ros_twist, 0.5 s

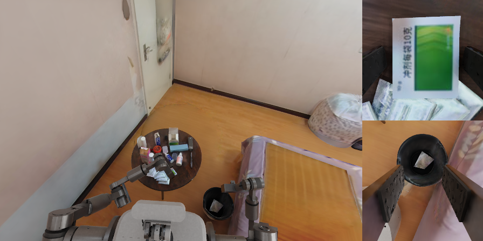R 397 -413 637, 28 2 -96, 5 -100 -1, 40. L 531 22 590, 16 -22 -96, -81 -58 0, 80. Camera -114 -56 1858, 69 1 -72, 5 -100 3

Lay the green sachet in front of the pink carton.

right_twist: {linear: {x: 0.000, y: 0.000, z: 0.000}, angular: {x: 0.00, y: 0.00, z: 0.00}}
right_gripper: {position: 0.040}
left_twist: {linear: {x: 0.000, y: 0.000, z: 0.000}, angular: {x: 0.00, y: 0.00, z: 0.00}}
left_gripper: {position: 0.068}
